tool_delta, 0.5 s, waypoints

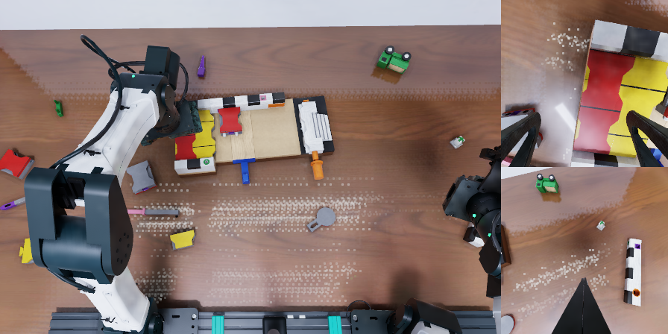R 367 589 191, 24 70 68, 94 0 -33, 0. L -190 710 358, -6 97 22, 97 0 26, 83. Camera 794, -2 93 35, 100 2 0

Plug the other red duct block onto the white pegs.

R500500500500500500500 L446410497504530488501
